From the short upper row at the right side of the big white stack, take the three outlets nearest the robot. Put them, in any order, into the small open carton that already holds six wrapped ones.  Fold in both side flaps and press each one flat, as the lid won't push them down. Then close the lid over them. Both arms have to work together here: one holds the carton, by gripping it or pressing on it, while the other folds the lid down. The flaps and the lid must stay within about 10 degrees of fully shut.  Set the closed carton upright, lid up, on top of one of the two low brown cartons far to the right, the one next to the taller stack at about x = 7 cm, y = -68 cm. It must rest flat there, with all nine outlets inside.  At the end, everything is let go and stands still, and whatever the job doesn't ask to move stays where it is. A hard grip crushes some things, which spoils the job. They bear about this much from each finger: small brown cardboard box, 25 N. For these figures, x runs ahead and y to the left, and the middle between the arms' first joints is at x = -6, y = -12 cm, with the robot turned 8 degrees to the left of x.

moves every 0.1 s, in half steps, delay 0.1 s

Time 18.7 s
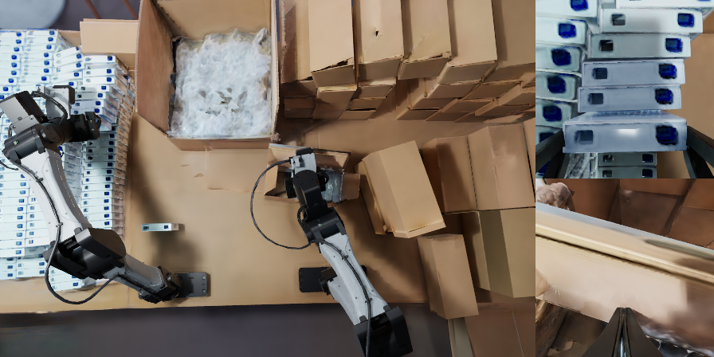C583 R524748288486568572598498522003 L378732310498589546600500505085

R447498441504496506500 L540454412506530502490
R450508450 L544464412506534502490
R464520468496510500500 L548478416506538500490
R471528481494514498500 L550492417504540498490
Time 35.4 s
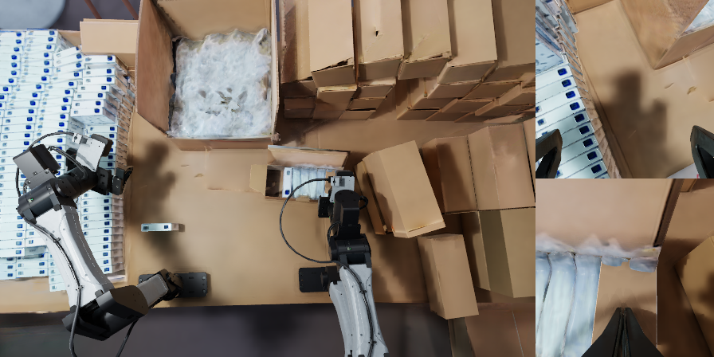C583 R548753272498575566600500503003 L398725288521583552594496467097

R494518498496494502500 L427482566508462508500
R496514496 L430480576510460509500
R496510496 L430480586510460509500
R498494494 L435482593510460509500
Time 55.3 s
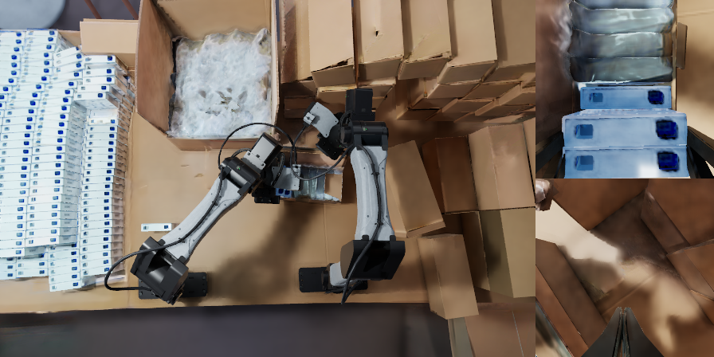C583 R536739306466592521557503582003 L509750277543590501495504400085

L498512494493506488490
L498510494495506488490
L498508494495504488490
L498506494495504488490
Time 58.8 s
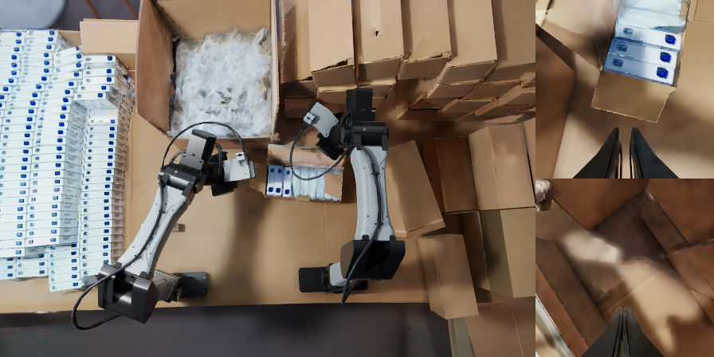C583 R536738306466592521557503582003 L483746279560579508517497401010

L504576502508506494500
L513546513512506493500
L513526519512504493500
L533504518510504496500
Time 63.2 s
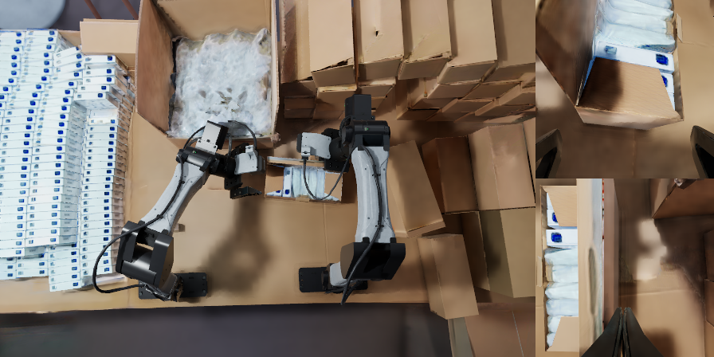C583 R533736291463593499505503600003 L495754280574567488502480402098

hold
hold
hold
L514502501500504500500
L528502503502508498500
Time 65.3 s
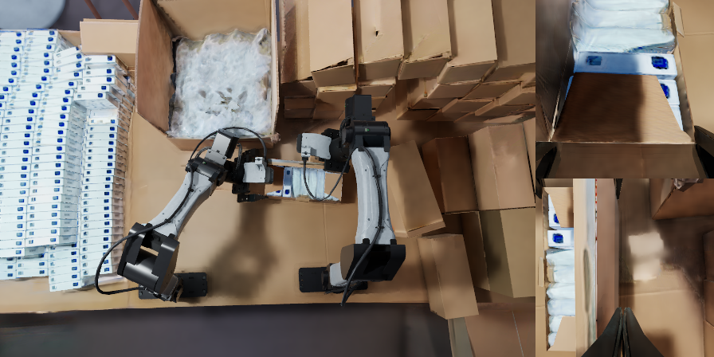C583 R533736291463593499505503600003 L500758278574567492495494400096

L506488502514502501495
L506488500514502501495
L506488500514502501495
L506488500514502501495
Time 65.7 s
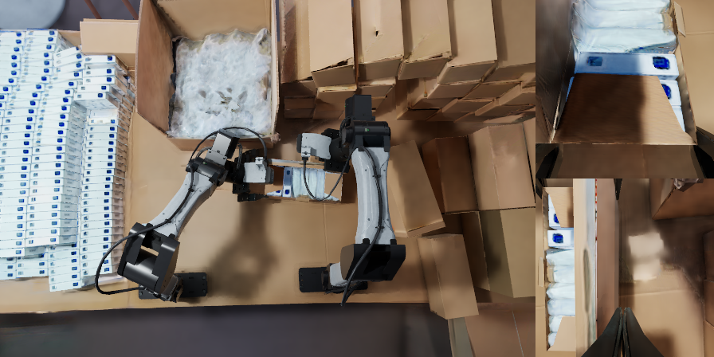C583 R533736291463593499505503600003 L500758278574567492495494400095

L506488500514502501508
L506488500514502501500
L506488502512502501500
L506490504508502500500
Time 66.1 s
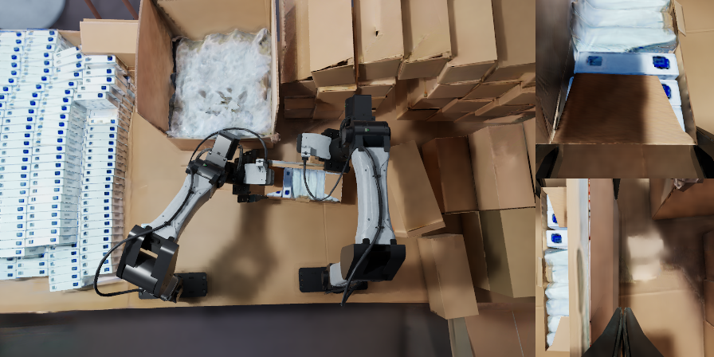C583 R533736291463593499505503600003 L500758278572569494495497400095

L506490506506500498500
L504492506506500498500
L504492506
L504492506
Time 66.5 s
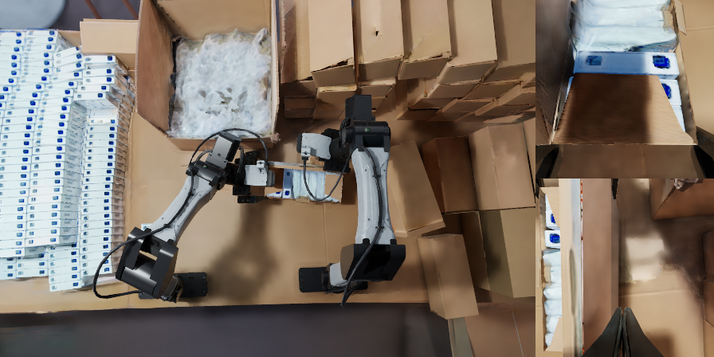C583 R533736291463593499505503600003 L500758277572569495495498400095

L504492506
L504494506
L504494506
L504494506
L502494506
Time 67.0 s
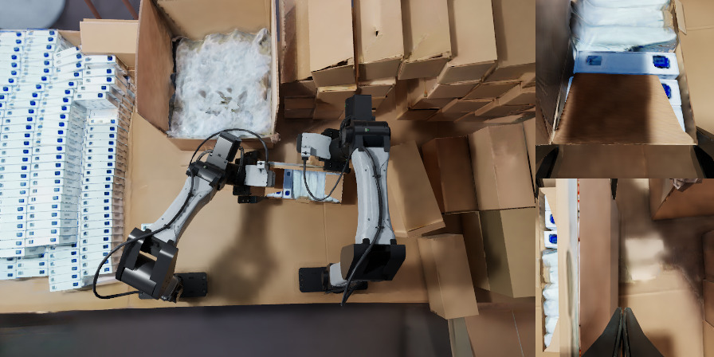C583 R533736291463593499505503600003 L501757278572569495494499400095

L502494504
L502496504
L502494504
L500496504
L500496504
L500496504
L500496504
L500496502
R500500492 L502496502499500484500
R499500486 L502494502499500470500
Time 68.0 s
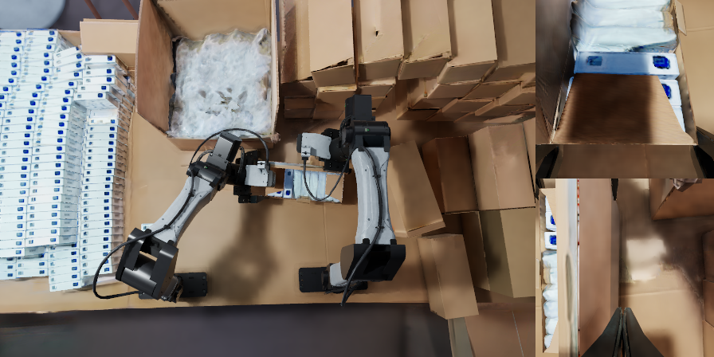C583 R533736291463593499505503600003 L501757278574567497494502400095

R498502466 L502496500497500472500
R497504448 L502494496493500480500
R497512438 L502494496493502488500
R497518440 L500498494492502492500
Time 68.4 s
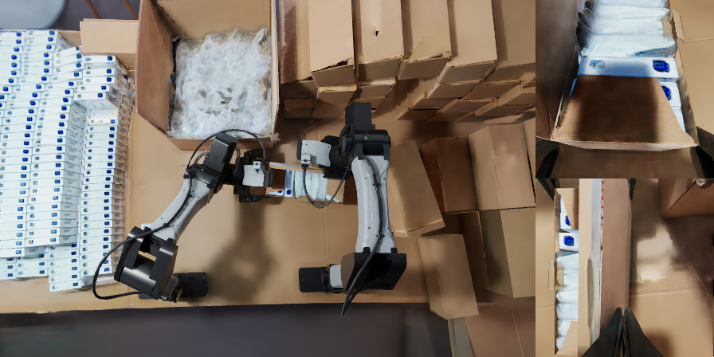C583 R533737283463593499505503600003 L502756279580560498494504400095

R497530448 L496502492492500494500
R496538454 L496504490490500496500
R496546464 L493506488490500498500
R497548470 L493506488490500500500
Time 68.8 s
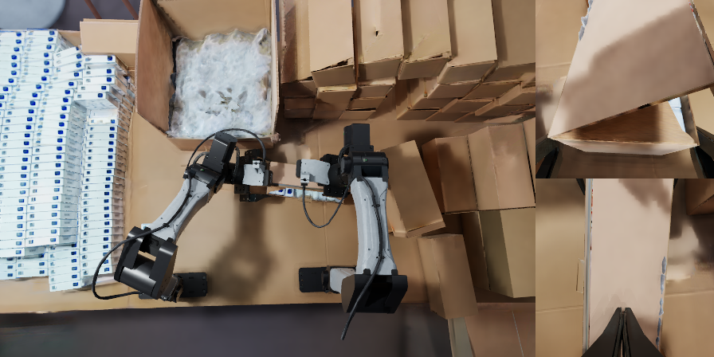C583 R533743274463593498505504600003 L502756279581559498494504400095

R495546482 L493508488492502500500
R496544490 L493508488492502500500
R496540498 L495508488492502502500
R496536500 L495510488492502502500
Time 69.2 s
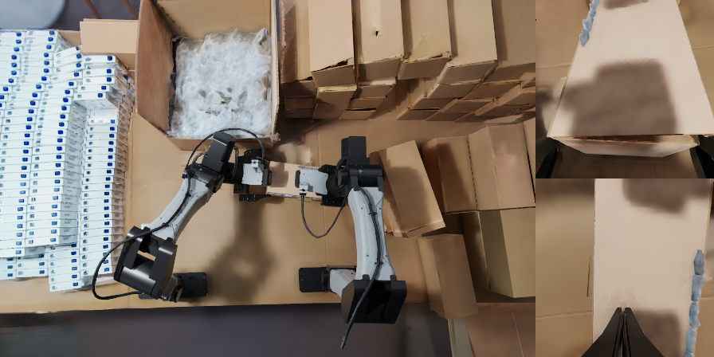C583 R533749271463593498505504600003 L502755279582558497495503400095

R496524502 L498510490494502502500
R496512502 L500508490
R494486504502502498507 L500506492
R492462504504502498507 L502506494
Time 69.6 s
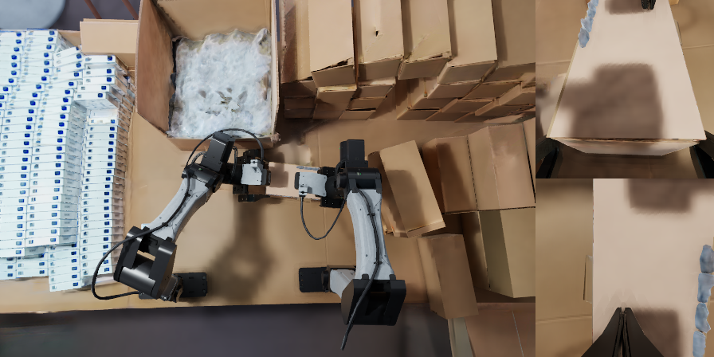C583 R532751271462593500505502600006 L501756279581558496495501400095

R487456511508502498529 L502506494498502500514
R481456515514502497525 L502504496
R477468511514502497538 L490506498498498502500
R477478513514504497525 L474510501498492506500
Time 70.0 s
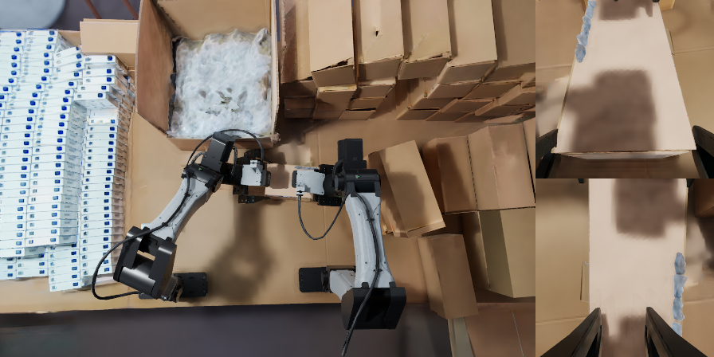C583 R529745272462592506504495600053 L502755278583556494493501400098

R481482521516504497540 L464510504498488506500
R485488525516506495539 L456510504498484508500
R487492523516506495526 L458506504498484508500
R493496518512506495506 L470502505500488508500
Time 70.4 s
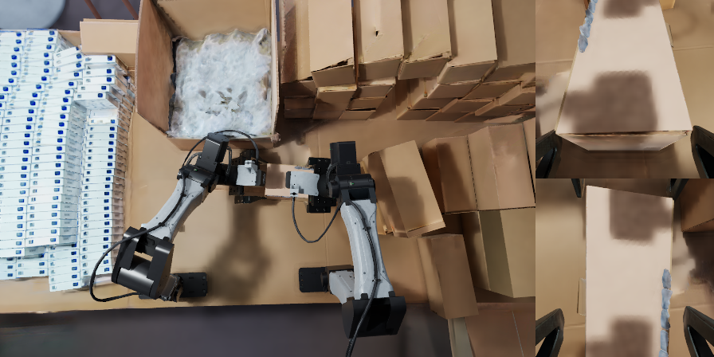C583 R525742274462591513504488599097 L497755278583556497496500400098

R501502512506506496500 L474500505502488508500
R504506510502506496500 L476496505502488508500
R504508506502504496500 L474492505504488508500
R504508506500504494500 L474490509504488508500
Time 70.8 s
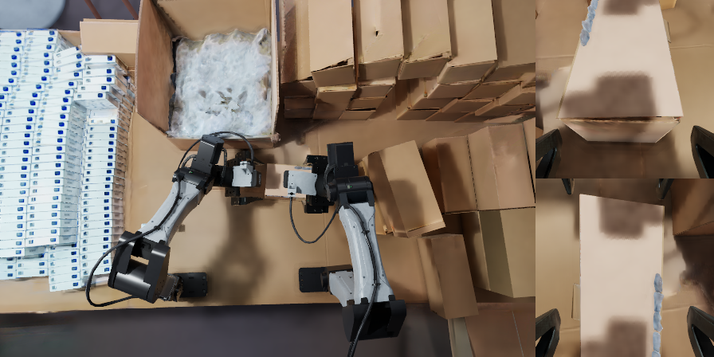C583 R525742275462591515505486599097 L496754277583555498498500400098

R504508504500504494500 L474494509504488508500
R504506504 L478500507502490508500
R502504502 L482504505500490508500
R502504502 L484506505500492508500
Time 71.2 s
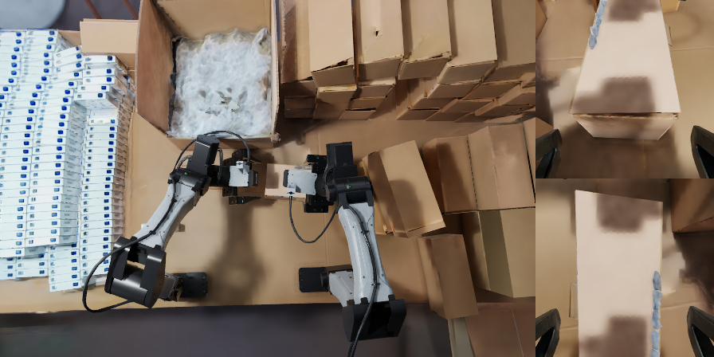C583 R526742276464592516506485599097 L494753278584555500499502400098

L486506505500492508500
L486506505500492508500
L486506505500492508500
L486506507500492508500
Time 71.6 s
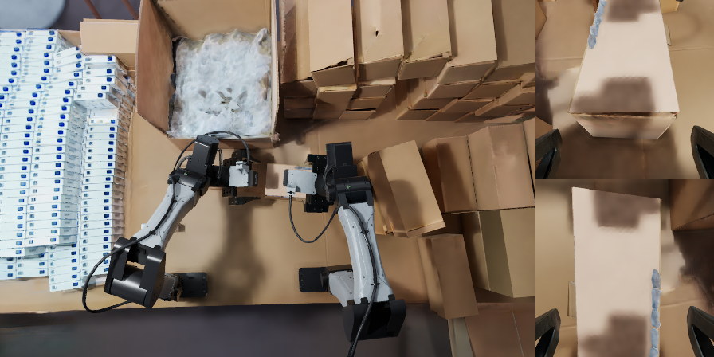C583 R526742276464592516506485599097 L494752277584555500499502400098

L488506507500492508500
L492508506500494508500
L494508504498496506500
L498506502
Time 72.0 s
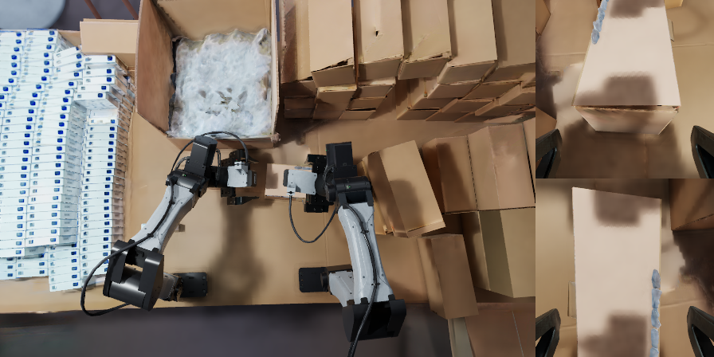C583 R526742276464592516506485599097 L493753278582557503502503400098

hold
hold
hold
hold
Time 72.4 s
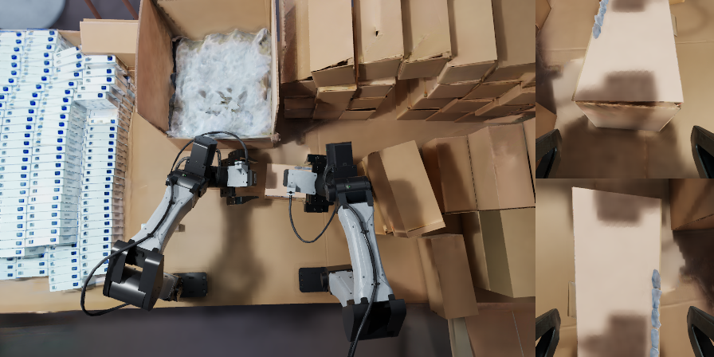C583 R526742276464592516506486599097 L492753278581558503503502400098

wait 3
R498530498
R498560496
R498566498
R496548508
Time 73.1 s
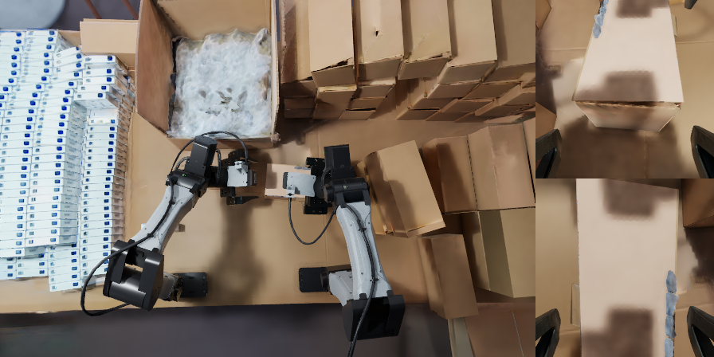C583 R526752273465593511506490599097 L492753278581558503503502400098

R497528520510502502500
R497514520510502502500
R499504514506502502500
R499498528506502502500
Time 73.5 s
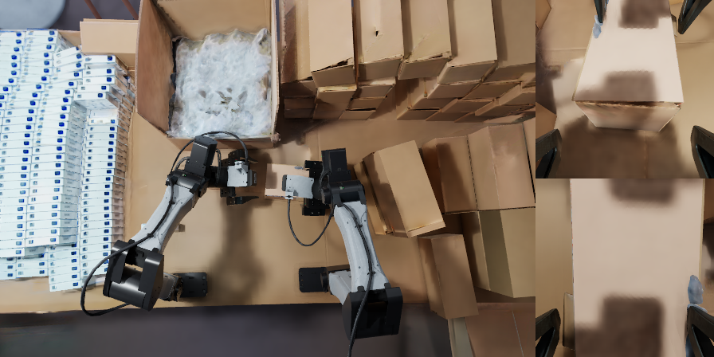C583 R525755274465592514506487599097 L492753278581558503503502400098

R500496538
R502494534
R501494530
R501496522
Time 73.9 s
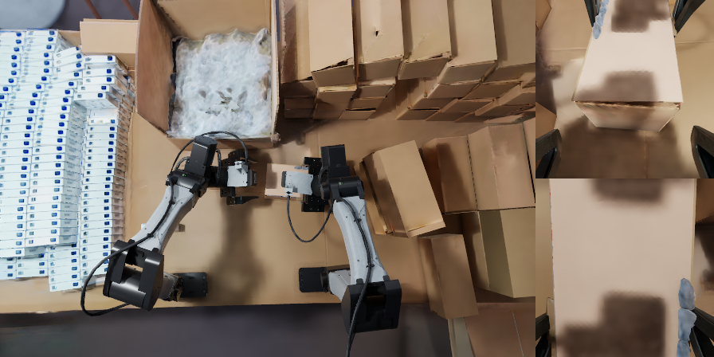C583 R525756276465593513506488599097 L492753278581558503503502400098

R501504518
R503508516
R503514512
R502514510494502502500
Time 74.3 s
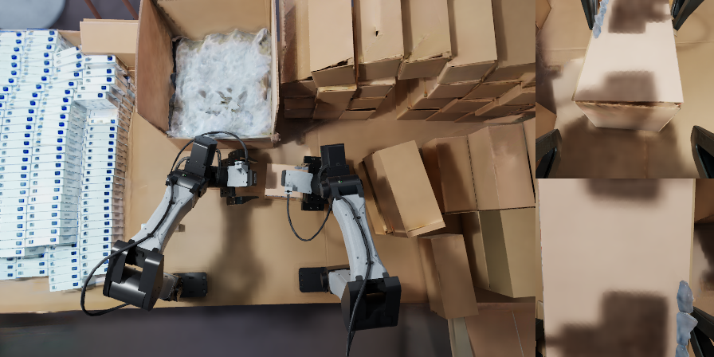C583 R525758277465593514506488599097 L492753278581558503503502400098

R502510506484502503500
R502504502476502503500
R498492500474502505500
R500484498482502505500
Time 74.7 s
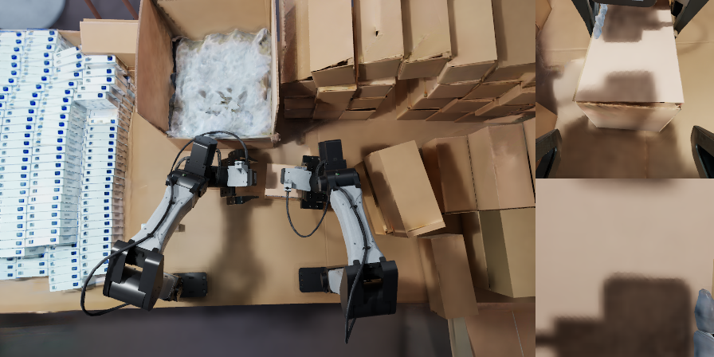C583 R525762277466594504506498600097 L492753278581558503503502400098

R500482498490502506500
R498480498496502506495
R498480498496500506495
R496480500496500506494
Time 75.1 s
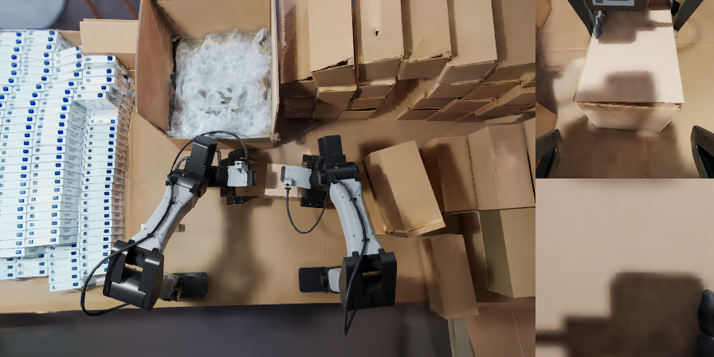C583 R525763277466594501506501600094 L492753278581558503503502400098

R496480502498500506494
R496480502498500506495
R496482500500500506495
R494482502500500506507
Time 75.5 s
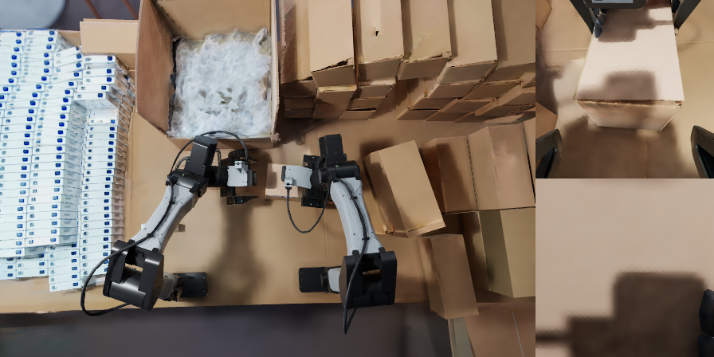C583 R526762276466594499507504600094 L492753278581558503503502400098

R492484506504500506500
R491478510506498506500
R494476508506498504500
R496468506
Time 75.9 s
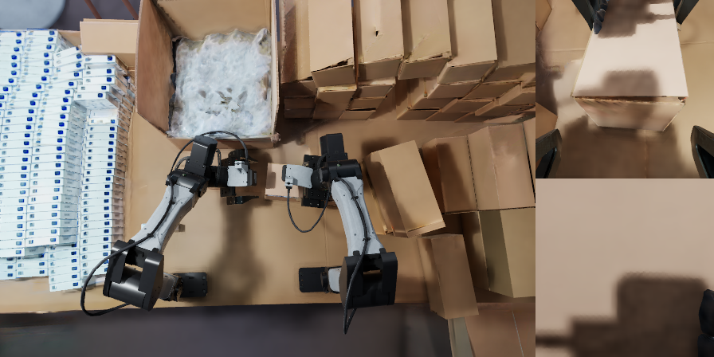C583 R525760277464593499507504600094 L493753278582558503503502400098

R498460502
R498468500
R498476498
R498484498
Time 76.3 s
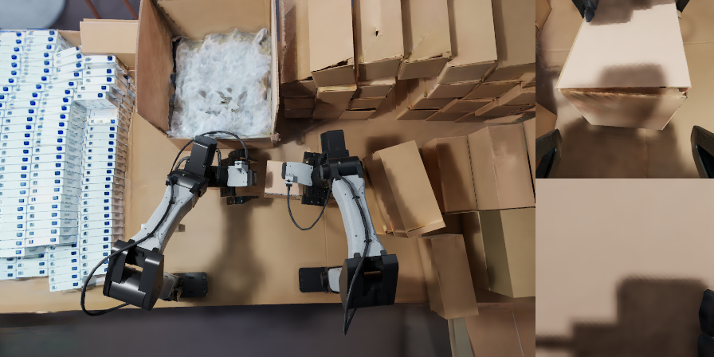C583 R525757277464593498507504600094 L493753278582558503503502400098

R500486498
R498486500
R498486502506500502500
R498486502506500502500
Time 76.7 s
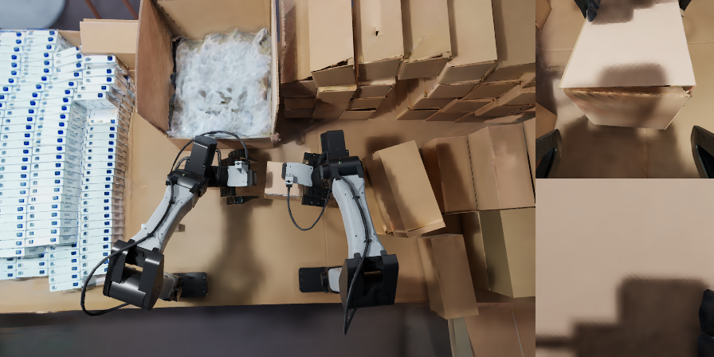C583 R525757277464593498507505600094 L493753278582558503503502400098

R498490502
R498494502
hold
hold
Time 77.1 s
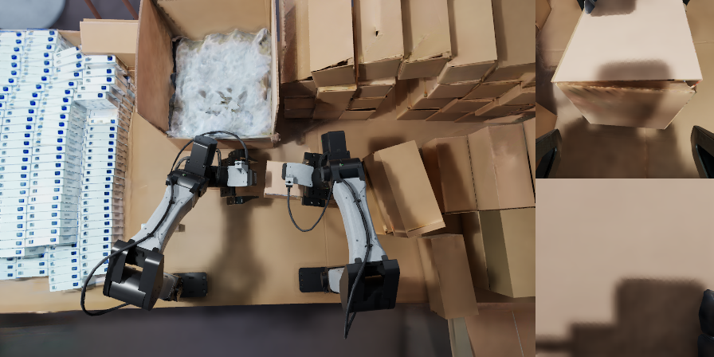C583 R525755277463593500507503600094 L493753278582558503503502400098

hold
R510472494
R521444485
R521406479506502502500
R517380473510502504500
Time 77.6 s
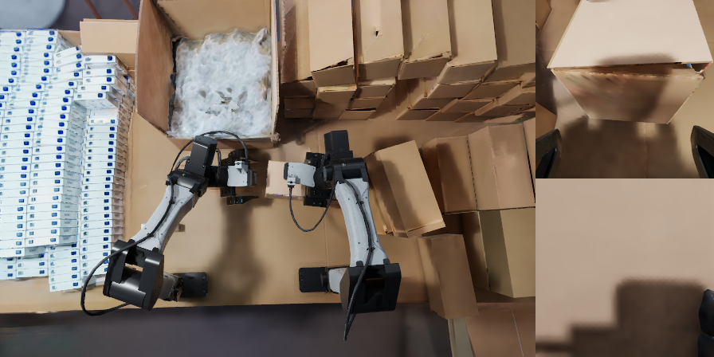C583 R528746277463593504508499600094 L493753278582558503503502400098

R506370466510502504500
R502370462506504506500
R500376464504506506500
R500378466504508508500
